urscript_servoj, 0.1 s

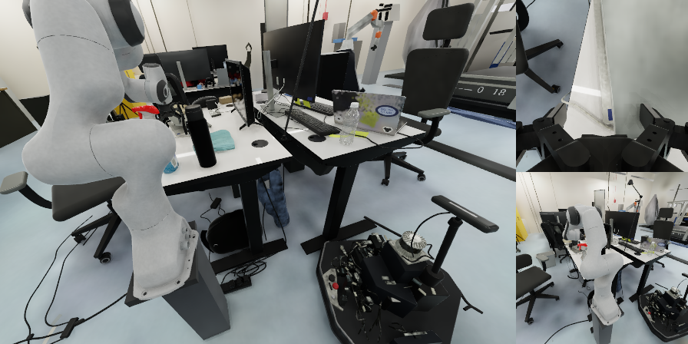R joints 0 30 0 -104 12 155 -65, 738 -1 84, 37 8 -93, 18 -98 -2, 85. Camera -409 -209 413, 79 -20 -57, -30 -95 -8
servoj([-0.0067, 0.5243, -0.0021, -1.8098, 0.2058, 2.7017, -1.1368])
rq_move(1)

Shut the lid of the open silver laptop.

servoj([0.0317, 0.5930, -0.0289, -1.7714, 0.1722, 2.7195, -1.0875])
